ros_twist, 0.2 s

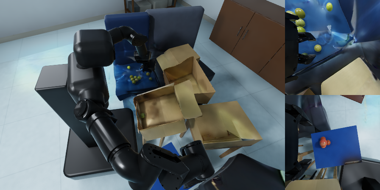R 352 -483 215, 0 0 -100, -3 100 0, 105. L 457 459 63, 16 30 -94, 88 -47 0, 53. Camera 110 -566 1126, 17 57 -80, 96 -28 0

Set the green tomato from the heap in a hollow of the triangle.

right_twist: {linear: {x: 0.000, y: 0.000, z: 0.000}, angular: {x: 0.00, y: 0.00, z: 0.00}}
right_gripper: {position: 0.105}
left_twist: {linear: {x: 0.002, y: -0.004, z: 0.003}, angular: {x: -0.01, y: 0.01, z: 0.00}}
left_gripper: {position: 0.054}
